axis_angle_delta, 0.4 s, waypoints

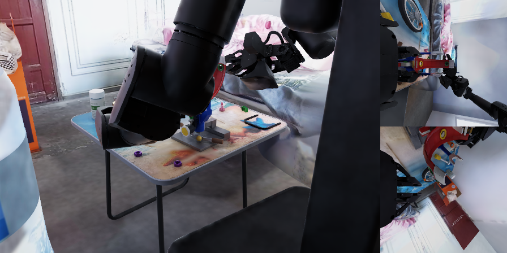R 396 -143 201, 93 29 -22, 34 -54 77, 17. L 340 57 138, 5 -100 -7, -100 -5 0, 41. Camera -349 657 461, 69 -61 -40, -66 -75 0

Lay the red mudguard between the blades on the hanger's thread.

right position: 0.0 0.0 0.0; rotation: 0.86 -0.34 0.38 0.1; gripper: 1.8
left position: 0.0 0.0 -0.4; rotation: 0.22 0.83 -0.52 0.2; gripper: 0.0
